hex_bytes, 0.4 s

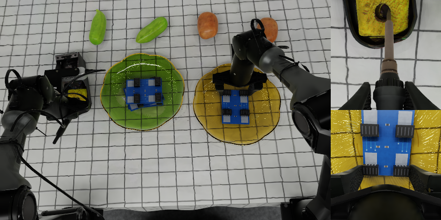R 164 842 358, 1 99 -12, -100 1 2, 77. L -296 766 271, 0 99 13, 100 -1 6, 26. Camera 861, -5 94 34, 100 5 0

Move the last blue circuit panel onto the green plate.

8008008008008008006708A37A1815800800800FFF
